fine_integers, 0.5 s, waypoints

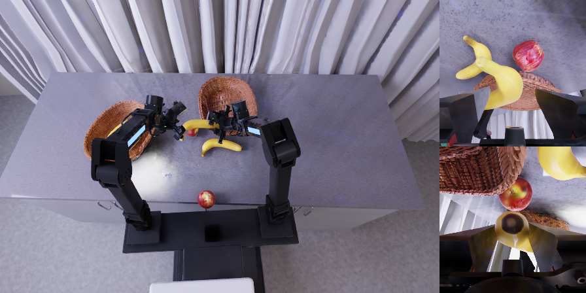R 404 -20 131, 36 74 -57, -93 27 -23, 35. L 385 110 163, 35 -47 -81, 81 59 0, 65. Camera -199 -49 1052, 47 0 -88, -5 -100 -2
40413,-2016,13122,-14360,16945,4666,3489,38522,11044,16304,11574,22830,-3744,6500

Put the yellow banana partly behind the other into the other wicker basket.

40436,-2025,13116,-14354,16964,4652,0,40042,8788,13069,11568,22796,-3749,6614
